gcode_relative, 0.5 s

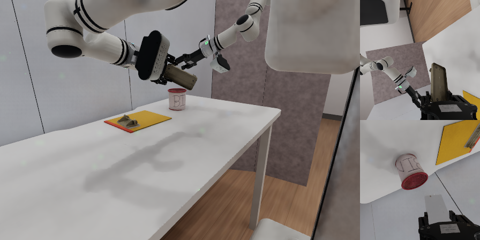R 512 -179 210, 89 9 -44, 9 93 35, 53. L 332 109 219, 7 -96 -27, 21 28 -94, 47. Camera -87 619 287, 57 -76 -32, -80 -60 0

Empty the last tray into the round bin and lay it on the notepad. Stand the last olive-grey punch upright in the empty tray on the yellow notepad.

T1 G91 G1 X-6.9 Y43.8 Z-7.7 A50.5 B18.7 C-17.2 S13.3
T2 G91 G1 X0.0 Y0.0 Z0.0 A0.0 B0.0 C0.0 S3.4
